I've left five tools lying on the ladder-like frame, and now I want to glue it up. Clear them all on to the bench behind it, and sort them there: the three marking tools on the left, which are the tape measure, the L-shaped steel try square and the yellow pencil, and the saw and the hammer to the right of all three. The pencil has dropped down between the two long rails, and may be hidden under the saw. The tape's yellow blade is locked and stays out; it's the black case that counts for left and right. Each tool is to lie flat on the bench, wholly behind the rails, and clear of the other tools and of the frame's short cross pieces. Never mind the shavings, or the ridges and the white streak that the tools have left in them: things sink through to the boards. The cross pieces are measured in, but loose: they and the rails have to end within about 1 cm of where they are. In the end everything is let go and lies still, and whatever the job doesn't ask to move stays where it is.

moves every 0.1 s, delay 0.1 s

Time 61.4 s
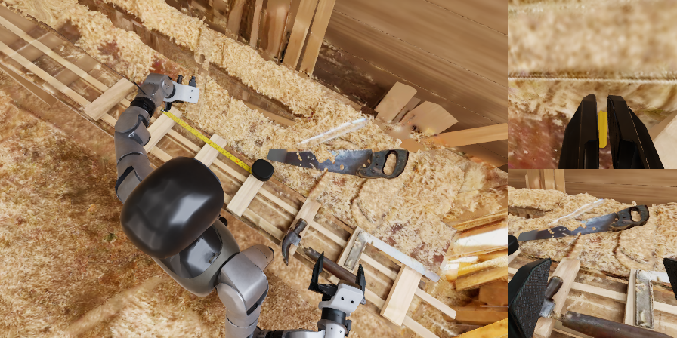C573 R551686255529530591595504469083e496689210 L442736383517595525483528405006e427676329

L502498502
L502499502
L502498502
L502498501
L502498501
L502498502
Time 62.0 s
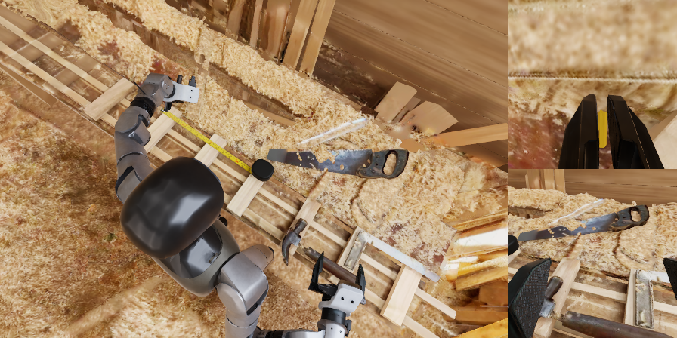C573 R551686255529530591595504469083e496689210 L442736383517595525483528405006e427676329

L501499502
L501499502
L502498502
L502498502
L502498502501501500514
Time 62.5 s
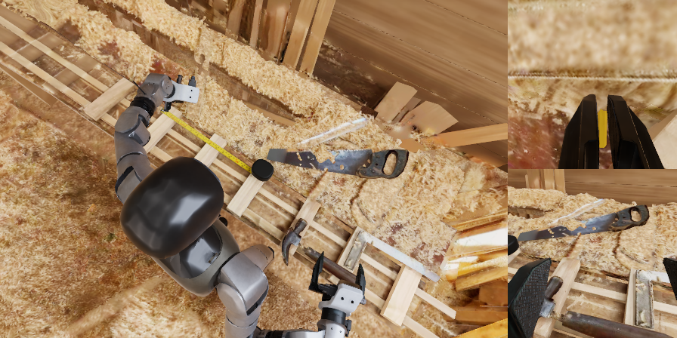C573 R551686255529530591595504469083e496689210 L442736383517595525484528405005e427676329

L502499501501501500512
L503498502501501500509
L502498502
L502498502
L502498502
